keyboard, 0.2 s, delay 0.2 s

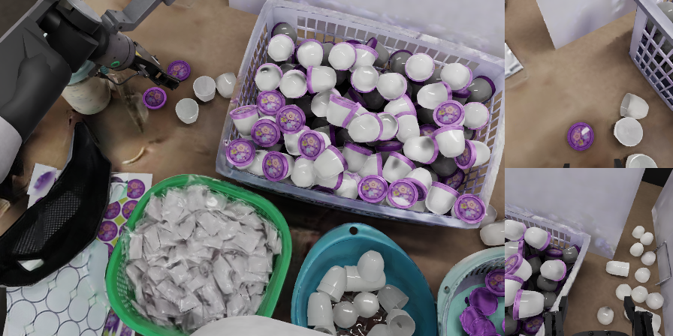R 455 679 265, 0 57 82, 100 -4 3, 70. L -166 826 479, 31 91 29, 67 0 -74, 57. Camera 900, 0 94 33, 100 0 0

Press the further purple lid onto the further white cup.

L> a1 f2 w5
